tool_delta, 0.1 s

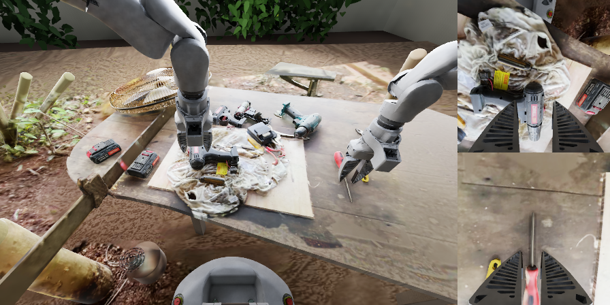R 430 536 401, 0 100 -1, -99 0 17, 36. L -111 436 453, -12 97 22, -98 -8 -16, 67. Base. Head 0 46. Camera 559, 0 71 70, 100 0 0

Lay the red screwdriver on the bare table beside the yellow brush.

R500501489500500500504 L500500500500500500501 B500500500
